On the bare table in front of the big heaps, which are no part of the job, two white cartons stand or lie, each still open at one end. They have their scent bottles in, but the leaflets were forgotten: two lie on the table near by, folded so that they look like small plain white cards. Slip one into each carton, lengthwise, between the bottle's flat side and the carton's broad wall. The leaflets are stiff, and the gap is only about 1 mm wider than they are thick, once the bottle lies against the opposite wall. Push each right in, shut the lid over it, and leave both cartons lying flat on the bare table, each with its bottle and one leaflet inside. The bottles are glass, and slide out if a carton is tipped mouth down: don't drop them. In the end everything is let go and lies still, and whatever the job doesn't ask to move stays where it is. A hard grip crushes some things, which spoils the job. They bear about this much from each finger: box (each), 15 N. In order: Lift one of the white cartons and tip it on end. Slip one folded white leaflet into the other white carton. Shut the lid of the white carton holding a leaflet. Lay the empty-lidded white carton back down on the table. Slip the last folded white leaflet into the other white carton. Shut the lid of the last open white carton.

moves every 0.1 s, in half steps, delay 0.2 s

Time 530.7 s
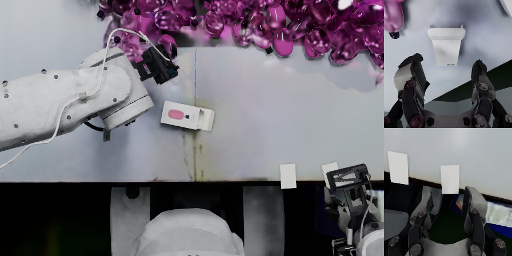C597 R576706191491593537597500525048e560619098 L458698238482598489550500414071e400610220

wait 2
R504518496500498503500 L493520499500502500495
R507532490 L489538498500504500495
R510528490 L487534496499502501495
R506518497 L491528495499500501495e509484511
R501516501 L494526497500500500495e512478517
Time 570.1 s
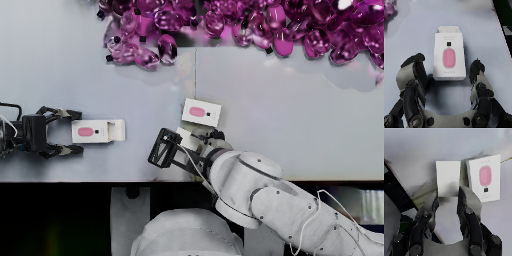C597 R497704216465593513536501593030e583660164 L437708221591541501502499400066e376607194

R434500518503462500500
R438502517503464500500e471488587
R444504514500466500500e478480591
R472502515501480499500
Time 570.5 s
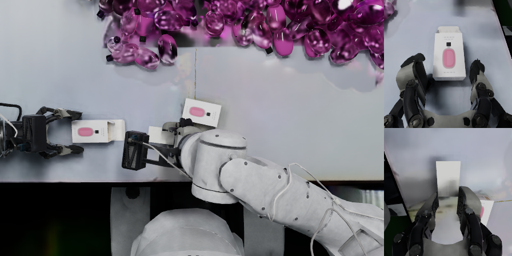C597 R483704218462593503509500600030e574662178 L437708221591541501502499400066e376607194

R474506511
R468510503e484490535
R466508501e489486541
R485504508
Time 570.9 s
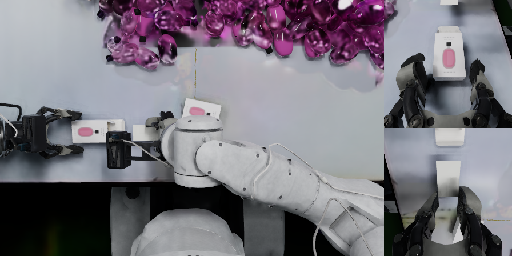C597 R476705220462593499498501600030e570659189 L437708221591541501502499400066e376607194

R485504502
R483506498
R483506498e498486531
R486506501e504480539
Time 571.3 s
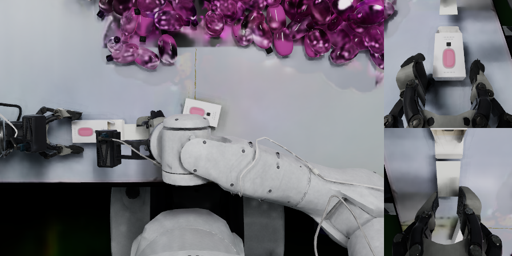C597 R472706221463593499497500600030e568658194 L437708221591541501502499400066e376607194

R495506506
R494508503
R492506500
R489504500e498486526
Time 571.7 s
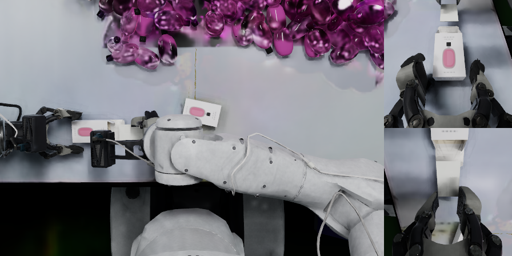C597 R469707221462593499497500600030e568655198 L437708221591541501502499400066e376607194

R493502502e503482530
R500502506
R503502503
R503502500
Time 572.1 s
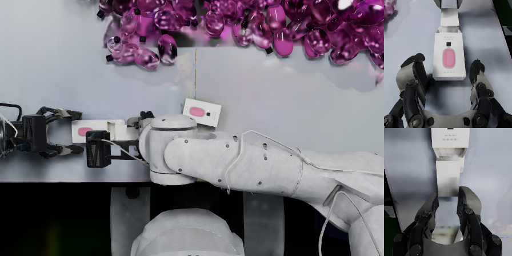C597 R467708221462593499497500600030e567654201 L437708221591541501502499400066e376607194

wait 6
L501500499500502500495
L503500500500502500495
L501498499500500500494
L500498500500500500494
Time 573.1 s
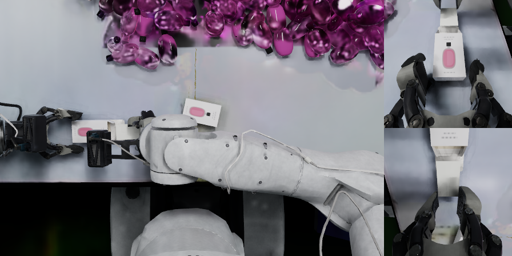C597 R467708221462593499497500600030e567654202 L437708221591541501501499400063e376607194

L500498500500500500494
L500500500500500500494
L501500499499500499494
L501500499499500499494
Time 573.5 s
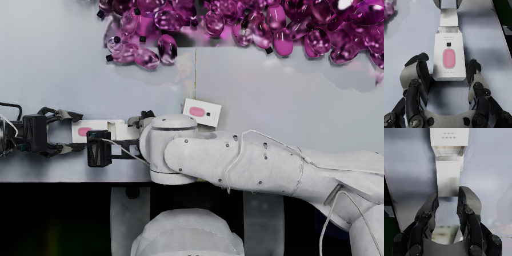C597 R467708221462593499497500600030e567654202 L437708221591541501501499400055e376607194

L500502500500500500495
hold
hold
R500502500501502490500
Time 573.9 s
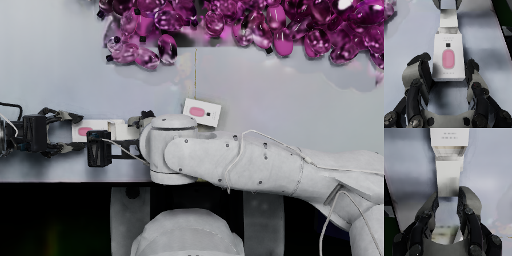C597 R467708221462593499497500600030e566654202 L437708221591541501501499400051e376607194

R500502503502504480500 L500500500500500500507
R487498502501502487500
R483498501e484480532
R487500499e497476535
R489498506
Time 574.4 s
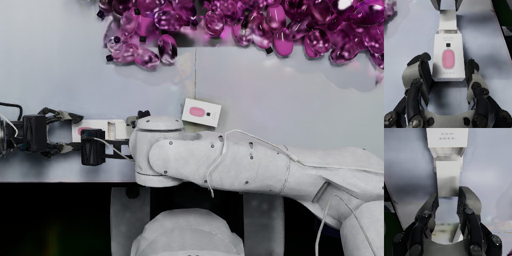C597 R467708221470596499500500600030e562653204 L437708221591541501501499400051e376607194

R486498503
R487500499
R487500499e493480526
R484500499e490474532
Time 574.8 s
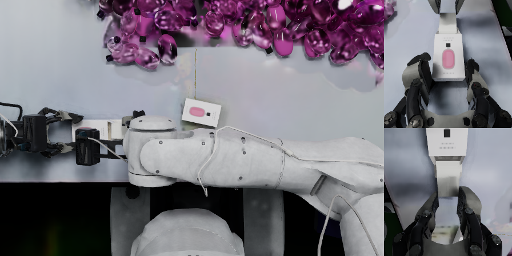C597 R464708221471596500499500600030e560650208 L437708221591541501501499400051e376607194

R489498506
R487498502
R484498499
R487500499e489482520
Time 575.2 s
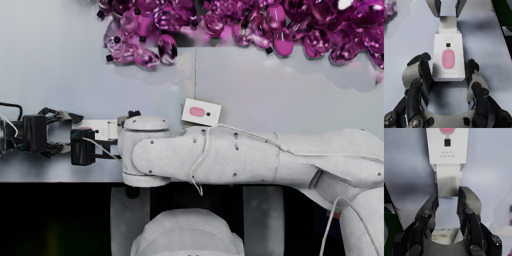C597 R462708221471596500499500600030e558646212 L437708221591541501501499400051e376607194

R487500499e490478523
R486498506
R486498501
R487498499
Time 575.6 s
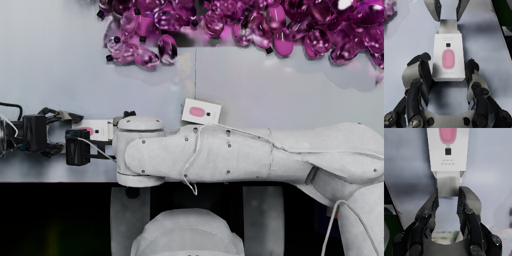C597 R460708221471596500500500600030e556644215 L437708221591541501501499400051e376607194

R484500499e486482515
R484498499e488478519
R487498505503498503500
R485500502502498507500
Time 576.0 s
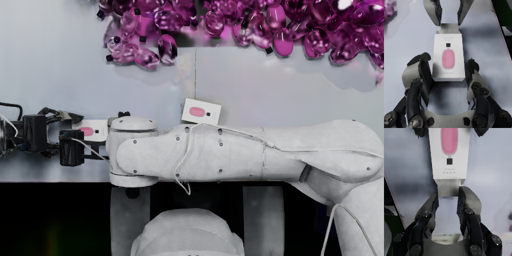C597 R457708220471596499500501600030e554642216 L437708221591541501501499400051e376607194

R490500499
R491502498499500507500
R487502499499500513500
R493500499500500508500e509496505
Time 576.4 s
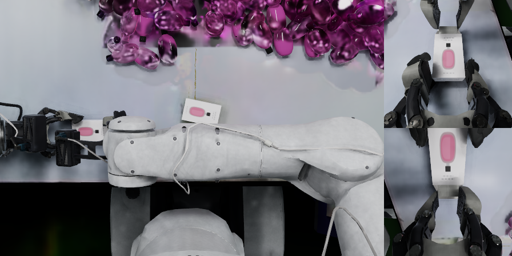C597 R454708221468595500499499600030e553641217 L437708221591541501501499400051e376607194

R497500500e502492507
hold
hold
hold
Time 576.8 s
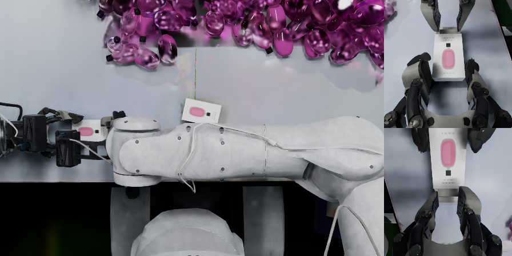C597 R453708221462593500499499600030e555641217 L437708221591541501501499400051e376607194

hold
R499500499500500500514
R499500499500500500514
R499500499500500500509
hold
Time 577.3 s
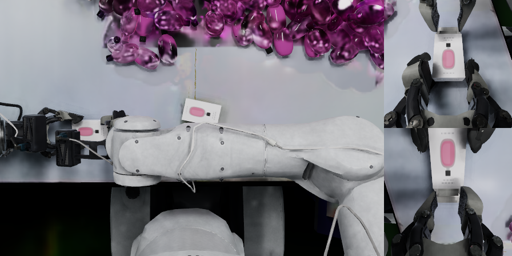C597 R453708221462593500499499600039e555641217 L437708221591541501501499400051e376607194

hold
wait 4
R530498500
R561498502
R553500505
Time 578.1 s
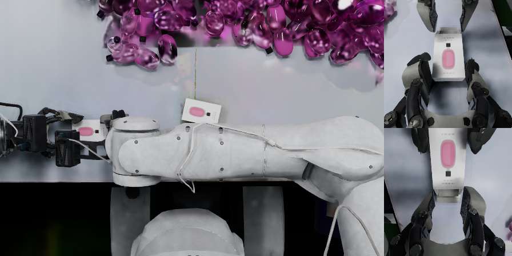C597 R453708221462593500499499600044e556641217 L437708221591541501501499400051e376607194

R529494507501500514500
R522488509500500530500
R525490512499500534500 L500488500500500492500
R519490512499500537500 L500476500499500480500
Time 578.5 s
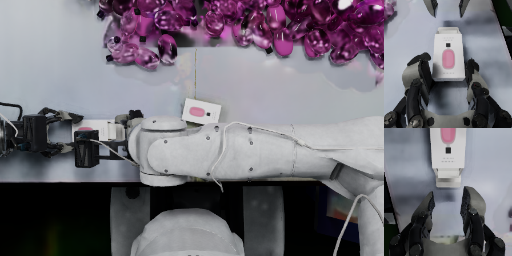C597 R461707221455589500499499600044e567641216 L437708221591541501501499400051e376607194

R509490514499502537500 L500472500500500476500
R503494511499502534500 L500472500500500476500
R478498507499502518500e502520477 L500472500499500477500
R459504506e464522491 L500474500501500479500
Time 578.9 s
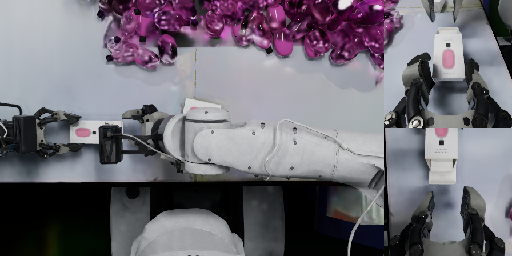C597 R462704224432574500499499600044e581643212 L438703221596528501501499400051e377610195

R460496499 L500484500499500486500
R480482501
R489472503 Le495504487
R489470503 Le494504486
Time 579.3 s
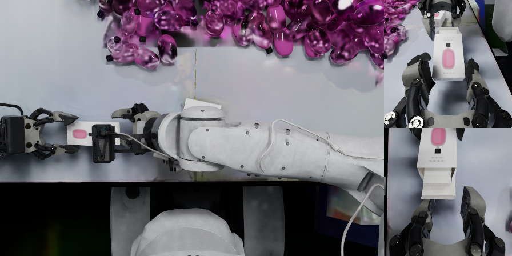C597 R457704224429571500499500600044e578645210 L438699221599517500500499400051e379613196

R487476505
R489480503
R486478503
R492486503
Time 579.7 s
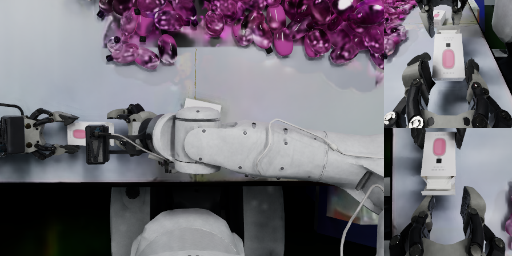C597 R455700224429571500499500600044e577645211 L438699220599516501501499400051e379614194

R492490503
R490492502
R489490503
R490492505
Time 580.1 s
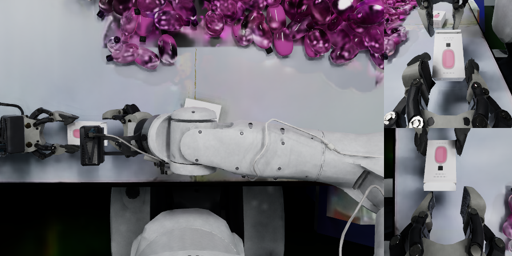C597 R453698224429571500499500600044e576645211 L438698221599516500501499400051e379614194

R490496505
R490498505 Le495502487
R493498505 Le495504487
R494498503
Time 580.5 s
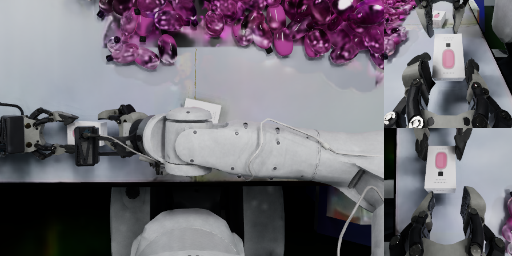C597 R451698224429571500499500600044e574645212 L438698221599516500501499400051e378614194

R497496503
R499496501 L503498500
R499496501 L503498500
R497496503
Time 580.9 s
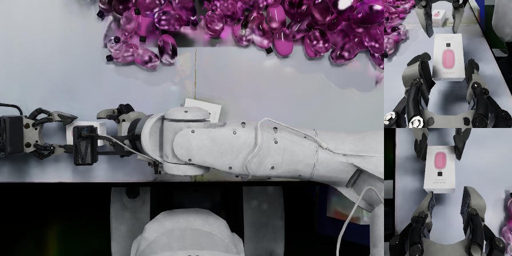C597 R451698224429571500499500600044e574645212 L437699221599517501501498400051e378614193

R497496503
R499496501
R499496501
R521488501
R545480501
R554470506 L500518500501500517500
R551462506 L499536499500500533500
R544454505 L499530501501500534500
R544452505 L499528501500500533500
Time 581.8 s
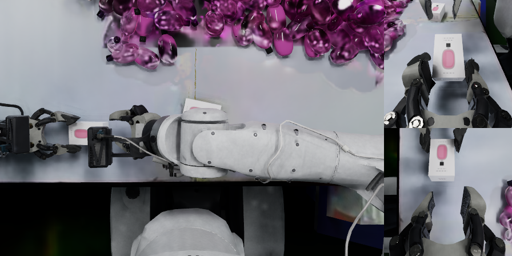C597 R459694224429571500499500600044e582643211 L438702220597525500501499400051e377612192

R543450504 L499518501501500517500
R544452505e540486486 L501510501
R526470505e524496489 L499508501500500500525
R507488504 L497504500499500501525
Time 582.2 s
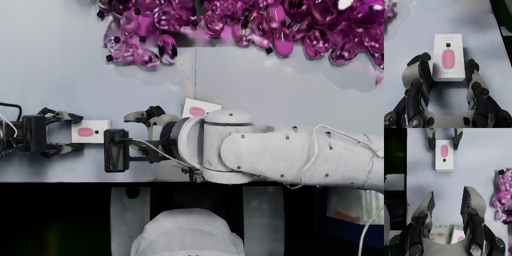C597 R468685224429571500499500600044e590639210 L438707220591541500501499400051e374608190

L496504502499498501516
L496502502
L497502500
hold
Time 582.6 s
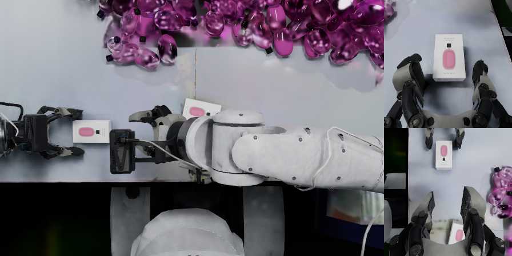C597 R469682224429570500499499600044e592639209 L438707221591541500501498400075e375608190

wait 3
L473486500
L449474499
L445456504
L459450503e479466461
L472450504e483472462
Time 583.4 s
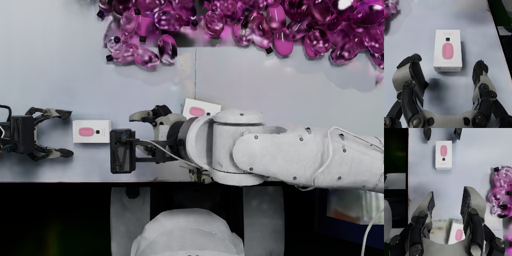C597 R470682224429570500500499600044e592639209 L431704220591541500501498400075e373605188

L486470503
L490476502
L490474502
L489474503
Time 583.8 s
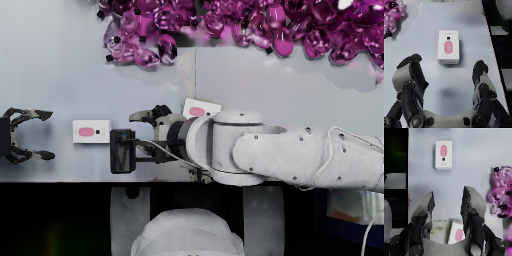C597 R470682224429570500500499600044e592639209 L425696220591542501502498400075e370600182

L493476502
L494480500
L496484502
L496488502
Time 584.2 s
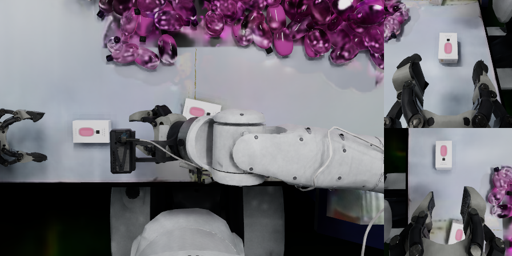C597 R470682224429570500500499600044e592639209 L423692220591542501502498400075e369597179

L497488503
L499488501
L497486500
L497490500
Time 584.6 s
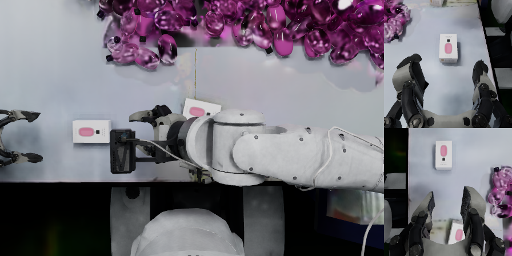C597 R470682224429570500500499600044e592639209 L422690220591541501502498400075e368596178

L500494503
L501496501
hold
hold
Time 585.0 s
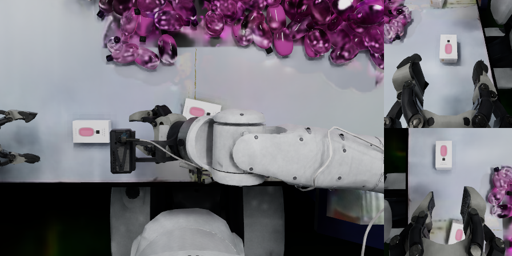C597 R470682224429570500500499600044e592639209 L421688220591541501502498400075e368595177

hold
hold
hold
hold
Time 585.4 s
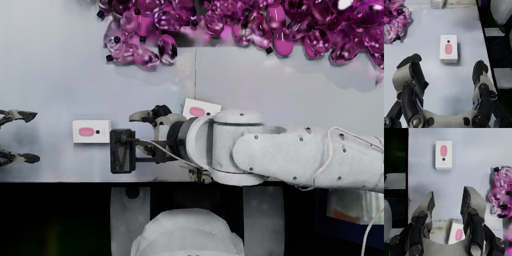C597 R470682224429570500500499600044e592639209 L421688221591541501502498400075e368595177

hold
hold
hold
hold
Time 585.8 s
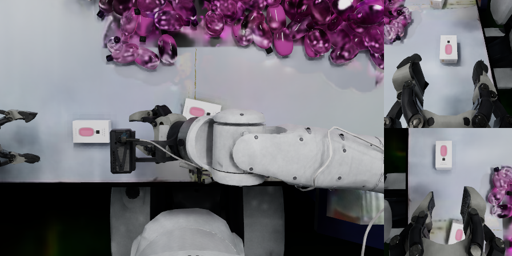C597 R470682224429570500500499600044e592639209 L421688221591541501501498400075e368595177

hold
hold
hold
hold
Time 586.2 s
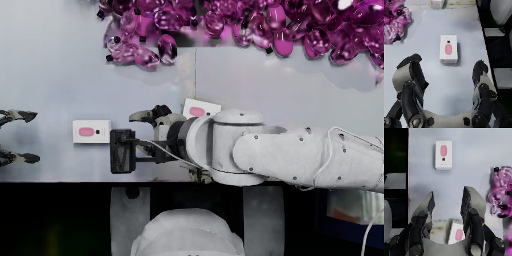C597 R470682224429570500500499600044e592639209 L421688221591541501501498400075e368595177

done
